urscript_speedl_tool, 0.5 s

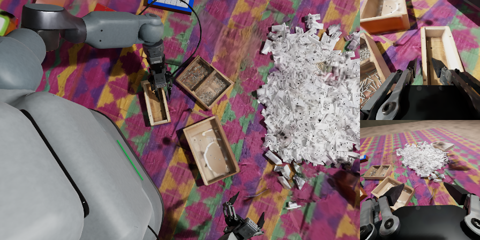R 233 1003 -188, 52 60 61, 77 -1 -64, 101. L -62 1213 182, 14 69 -71, -98 -1 -20, 38. Camera 1233, 0 100 8, 100 0 0

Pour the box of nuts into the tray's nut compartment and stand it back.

speedl(in_tool([0.000, 0.000, 0.000, 0.00, 0.00, 0.00]), a=5) # right
rq_move(0) # right
speedl(in_tool([0.044, 0.001, -0.065, 0.00, 0.00, 0.00]), a=5) # left
rq_move(159) # left
